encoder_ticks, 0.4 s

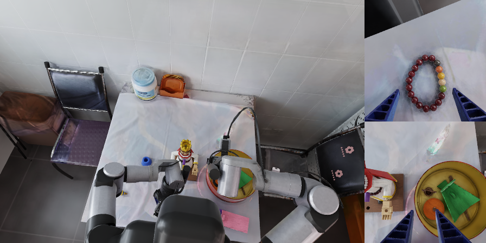R joints -94 -71 66 -133 -72 86 -2, 392 -154 303, 54 -2 -84, 0 -100 2, 31. L joints -66 31 -78 -89 83 88 -143, 207 84 28, -43 16 -89, 35 94 0, 73. Camera 28 0 1264, 49 3 -87, 11 -99 2
981,1243,2797,534,1230,3028,2022,31,1295,2401,1158,1036,2998,3051,419,73

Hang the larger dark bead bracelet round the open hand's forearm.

981,1243,2797,534,1230,3028,2022,32,1308,2398,1146,1038,2982,3038,421,74
